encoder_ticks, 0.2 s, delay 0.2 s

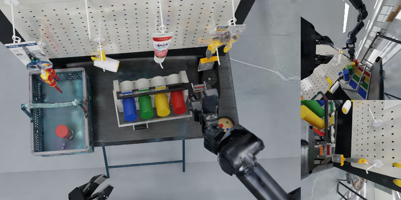R joints -34 -33 40 -95 -63 35 -38, 623 -165 261, 86 9 -50, 11 -99 0, 34. L joints 30 24 -2 -108 -131 3 53, 328 145 262, 56 -78 26, 78 41 -46, 35. Camera 280 4 1603, 22 -1 -97, -4 -100 0
1664,1668,2506,967,1330,2446,1621,34,2390,2316,2023,823,563,2084,2653,35

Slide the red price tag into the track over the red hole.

1641,1695,2519,1019,1351,2437,1643,0,2390,2316,2023,823,563,2084,2653,36
